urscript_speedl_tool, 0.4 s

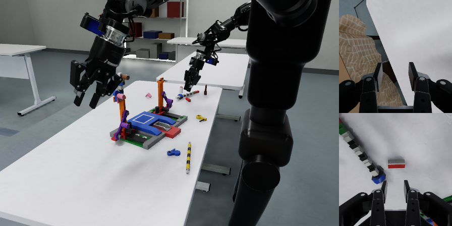R 96 401 1246, -33 93 -18, 36 -5 -93, 33. L -209 222 575, -44 88 -18, 59 44 68, 42. Camera 470, 0 40 92, 100 0 0

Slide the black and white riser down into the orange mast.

speedl(in_tool([0.023, -0.036, -0.006, 0.05, 0.18, -0.28]), a=5) # right
rq_move(161) # right
speedl(in_tool([-0.004, -0.075, 0.089, 0.23, -0.21, -0.12]), a=5) # left
rq_move(130) # left
